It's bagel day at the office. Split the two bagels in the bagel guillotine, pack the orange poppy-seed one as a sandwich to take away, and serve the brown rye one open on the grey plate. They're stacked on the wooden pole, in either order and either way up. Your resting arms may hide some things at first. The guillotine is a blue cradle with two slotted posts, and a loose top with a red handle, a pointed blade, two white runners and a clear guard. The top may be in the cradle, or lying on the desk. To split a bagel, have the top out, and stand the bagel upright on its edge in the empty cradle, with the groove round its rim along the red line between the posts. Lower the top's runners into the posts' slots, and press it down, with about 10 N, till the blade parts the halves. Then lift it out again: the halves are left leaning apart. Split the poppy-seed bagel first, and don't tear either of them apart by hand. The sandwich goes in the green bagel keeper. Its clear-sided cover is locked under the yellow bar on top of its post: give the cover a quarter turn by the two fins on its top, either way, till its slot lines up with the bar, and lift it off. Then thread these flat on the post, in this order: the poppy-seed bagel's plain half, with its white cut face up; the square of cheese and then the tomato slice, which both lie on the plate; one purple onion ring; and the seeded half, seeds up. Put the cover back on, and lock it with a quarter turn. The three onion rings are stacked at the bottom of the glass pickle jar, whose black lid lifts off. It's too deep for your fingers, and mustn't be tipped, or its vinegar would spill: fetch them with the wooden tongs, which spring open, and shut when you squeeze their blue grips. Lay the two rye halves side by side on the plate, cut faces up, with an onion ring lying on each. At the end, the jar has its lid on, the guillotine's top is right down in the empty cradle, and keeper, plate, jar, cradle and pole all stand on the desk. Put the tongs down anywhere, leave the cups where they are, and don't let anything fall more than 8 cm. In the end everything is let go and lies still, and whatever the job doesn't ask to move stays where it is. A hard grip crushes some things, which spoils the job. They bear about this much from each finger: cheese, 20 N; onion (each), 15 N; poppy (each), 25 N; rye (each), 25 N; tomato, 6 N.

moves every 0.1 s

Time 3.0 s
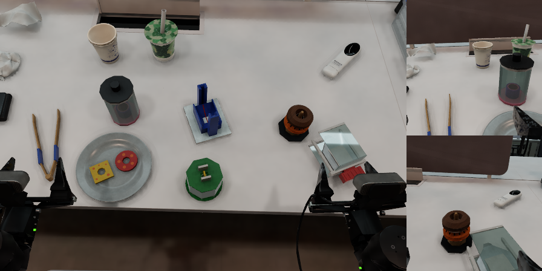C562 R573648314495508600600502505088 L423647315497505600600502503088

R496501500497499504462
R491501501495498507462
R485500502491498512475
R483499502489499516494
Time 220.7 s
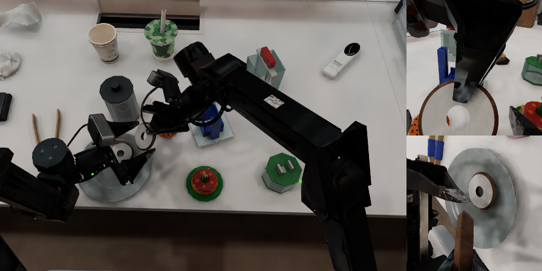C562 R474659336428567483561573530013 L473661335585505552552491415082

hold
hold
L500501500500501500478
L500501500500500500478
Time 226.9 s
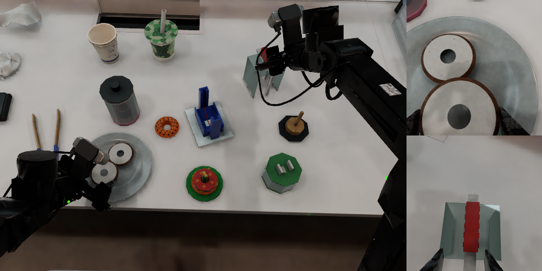C562 R546650384474571566593501537033 L448679319539571558582501443064

R502504503
R502504502
R502504502
R503504502
R502503502
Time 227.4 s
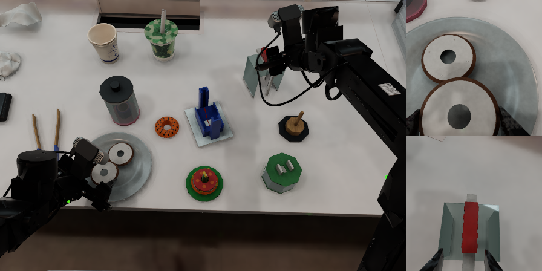C562 R546650384474571566593500536033 L448678319539571558582501443064

R501502501
hold
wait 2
L500506500
L500510499499499500500
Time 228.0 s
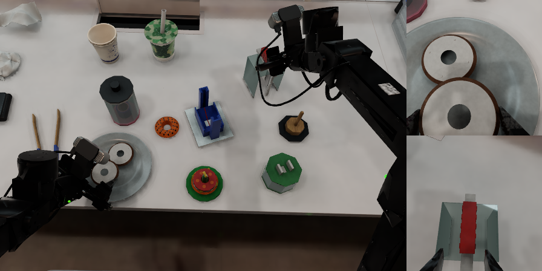C562 R547651385474571566593500536033 L448679319539571558582501443064

L499512498
L499508498
L500507499
L500508499
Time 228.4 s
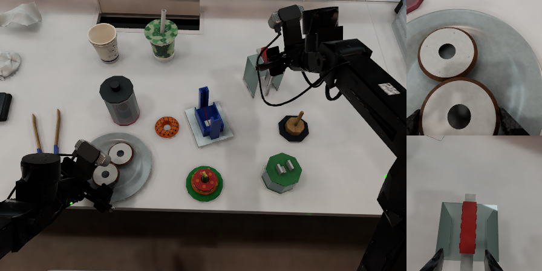C562 R547651385474571566593500536033 L447682319539572558583501444064

L500510498
L500509499
L500508499
L500505499
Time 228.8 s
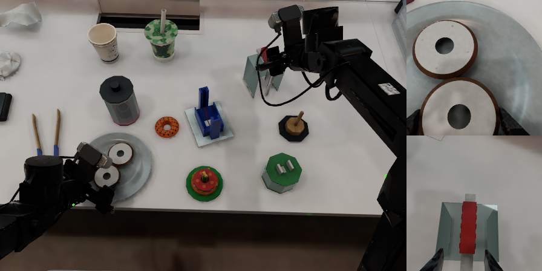C562 R547651385474571566593500536033 L447685319539572558583500444064

L500503498
L500502498
L500502498
L500502498
L499502498
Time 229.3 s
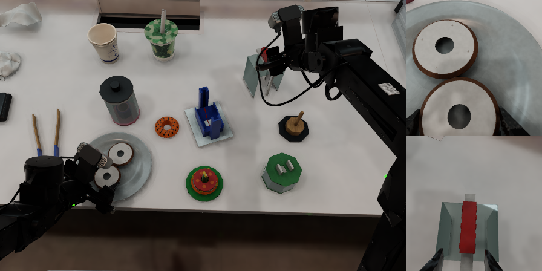C562 R547651385474571566593500536033 L447685319539571558583501444064

L499502498
hold
hold
hold
R499504504500500500507 L500500500500500500514
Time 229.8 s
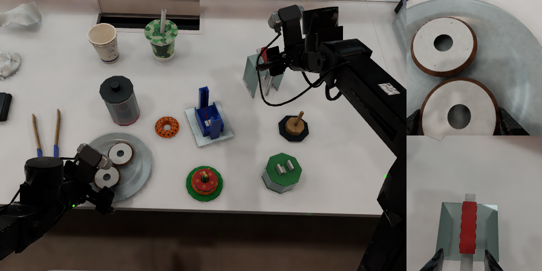C562 R547651385474571566593500536035 L447686319539572558583500444066

R498508508500500500507 L500500500500500500511
R497510511 L496493495500500500506
R497508511 L493488490
R497505510 L493488487
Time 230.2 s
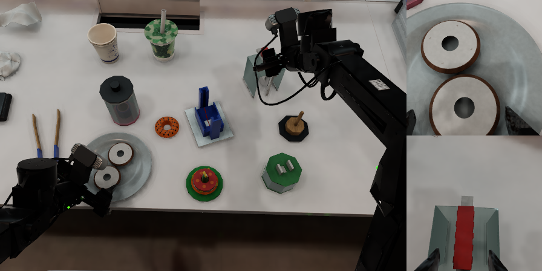C562 R546656388475572565593500536040 L445682317538571560584501445075

R497504509 L495492487
R497501506 L498496492
R498501505 L500499497
R498502506
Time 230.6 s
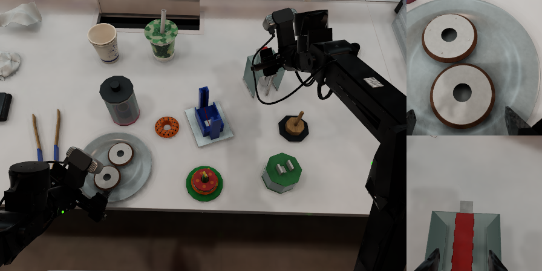C562 R545657390475571565593500536040 L444681315538572558583501445075

R498503507 L501498500
R497503507 L501498500
R497503506 L501498500
R497503506
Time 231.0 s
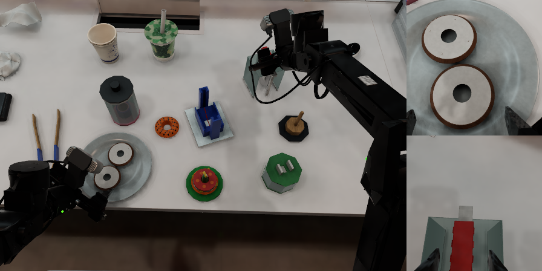C562 R545660392475572565593500536040 L444681315539572558583500444075

R498501505
R499498503
R500497502
R499497501
R499497501
R500497501
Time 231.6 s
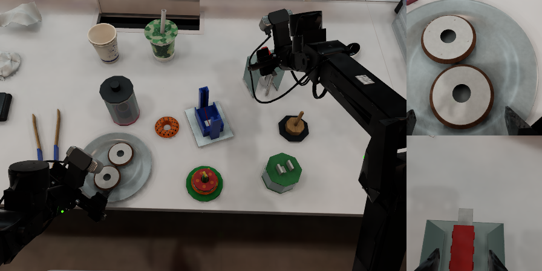C562 R544660393475571565593500536040 L445681315539572558583500444075

R500497501
hold
hold
hold
hold
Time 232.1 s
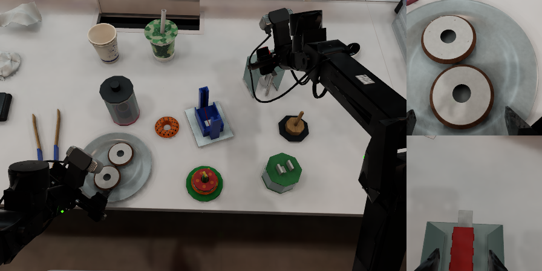C562 R544660393475571566593500536040 L445680315539572558583500444075

R500500500500500500467 L495497503501496499494
R500500500500500500467 L489494506502492499494
R500500500500500500479 L479492510503486499500
R500500500500500500491 L471491512504481500500
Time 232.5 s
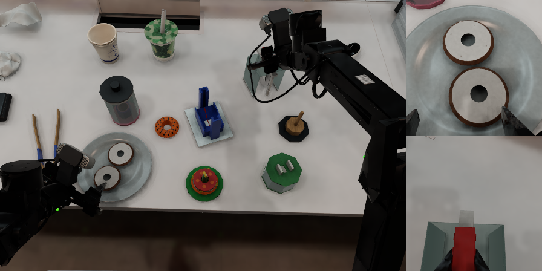C562 R544660393475571566593500536016 L440678317533569564589501454069

R500500500500500500491 L467492513505479500500
R500500500500500500491 L466494513506478499500
R500492500 L465496513506478499500
R500484499 L465496513506478499500
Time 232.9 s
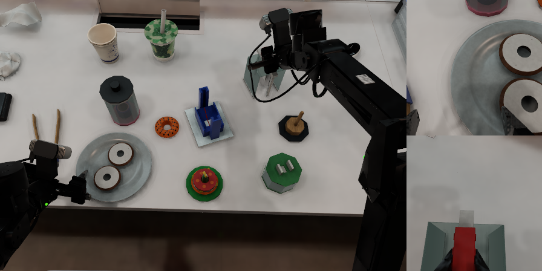C562 R544660393475572565593500536016 L429676321518565574597502475069

R493473494 L467498513506480499500
R487464490 L470501513505481499500
R485464490 L477501511504485500500
R482466488503500501490 L479501511505485500500
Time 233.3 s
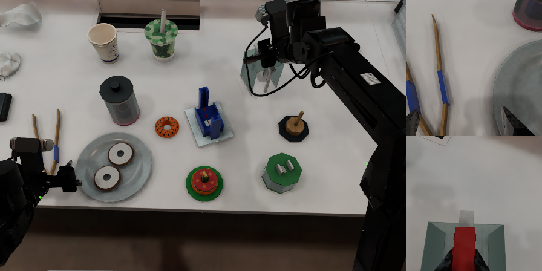C562 R541651390475572564593500536016 L419676325502561579600502496069

R480470483 L478504512505485500500
R481472482 L478504513505485499500
R478471482 L481504516506484500500
R477472481502502501490 L484506518506484500500
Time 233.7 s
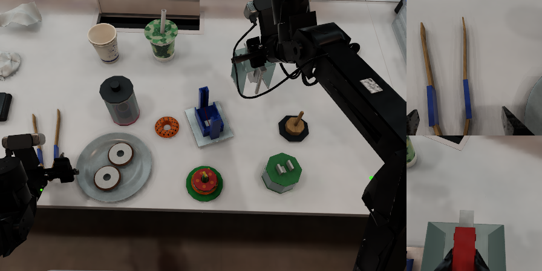C562 R533644383475573564593500536016 L412678329489558581599501513069

R479473481 L485506517506484500500
R477474480 L489501511505489500500
R477475480 L494496506504494500500
R479477481 L497497502502497500500
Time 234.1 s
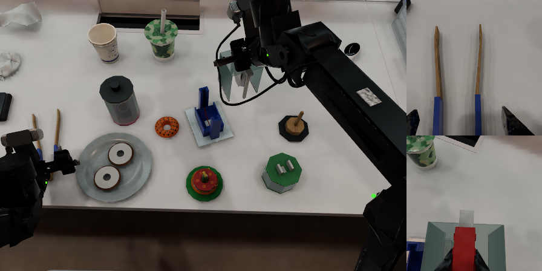C562 R523636374476573564594500535016 L409680334479555581597500525069

R477478480 L497499500
R478480480 L497499500
R480482482 L497499500
R487486488502502501490 L498499500
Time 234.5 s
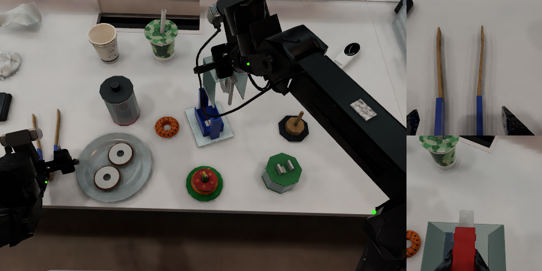C562 R514632366476573564593500536016 L409680334478554581597500526069

R491491491502502501490
R492495492502502501490
R493497493502502501490
R492498495503502501490
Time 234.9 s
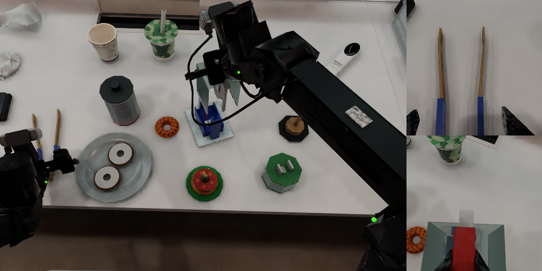C562 R511632363476573564594500535016 L409680334478554581596500526069

R493496497503501501490
R495494498503502501490
R496494498503502501490
R496495498503501501490
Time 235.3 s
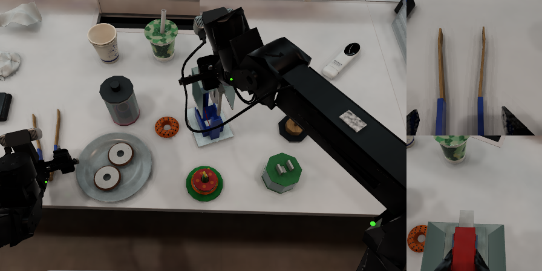C562 R508634360477573564594500534016 L409680334478554581596500526069

R496495498503501501490
R498494500504501501490
R499492502504501501490
R501492503503501501490
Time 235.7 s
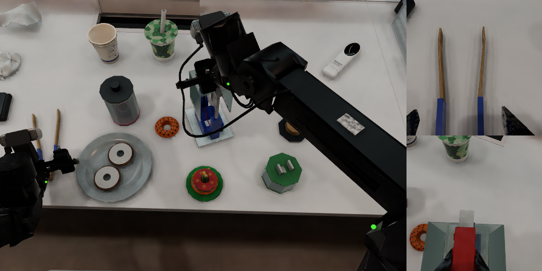C562 R507634359477573564594500535016 L409680334478554581596500526069

R501492503503501501490
R501492503503501501490
R501492503503501501490
R501493503
R501495502
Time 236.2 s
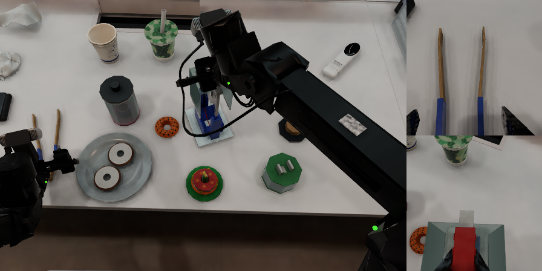C562 R507633360477572565594500534016 L409680334478554581596500526069

R500497501
R500498500
hold
hold
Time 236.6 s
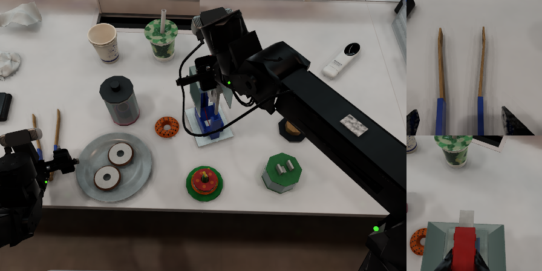C562 R507632360476571566594500534016 L409680334478554581596500526069

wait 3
R500502500
R500504500501501499490
R500510500
R500515500
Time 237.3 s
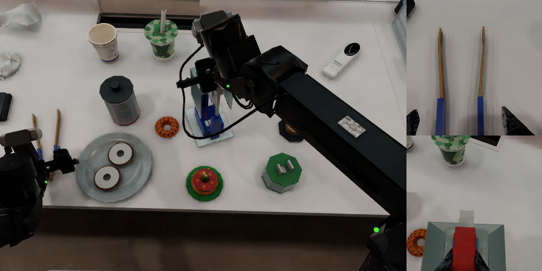C562 R508634360478571567594499533016 L409680334478554581596500526069

R499521501
R498525501
R499529501
R499529501
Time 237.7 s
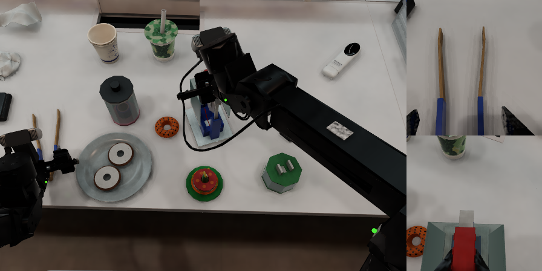C562 R507644360477571567594499533016 L409680334478554581596500526069

R500527501
R500524502
R499520501
R499514501
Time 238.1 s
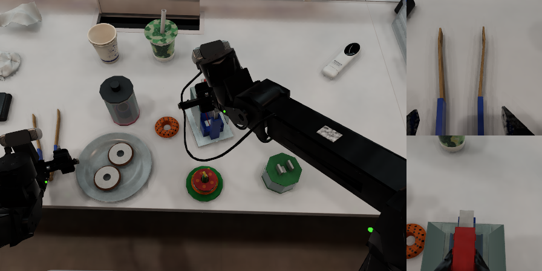C562 R507651360477570567594499533016 L409680334478554581596500526069

R499512501
R499513501
R499514501
R500513501
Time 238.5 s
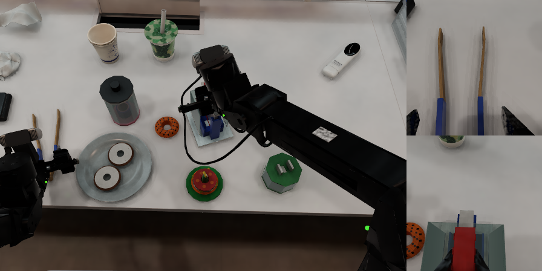C562 R507654360477570567594499533016 L409680334478554581596500526069

R500512501
R499512501
R499512501
R499509500
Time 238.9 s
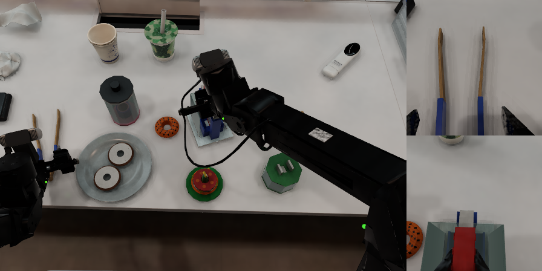C562 R507657360477570567594499533016 L409680334478554581596500526069

R500506500
R500504501
R500504500
R500504500
R499504500
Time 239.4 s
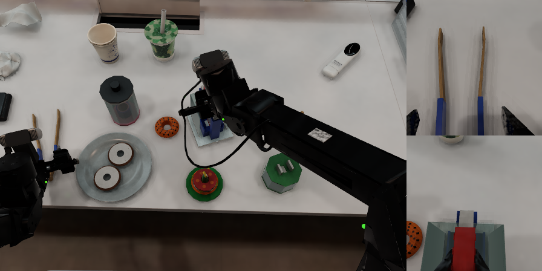C562 R507657360477570567594499533016 L409680334478554581596500526069

R499503500
R500502500
hold
hold
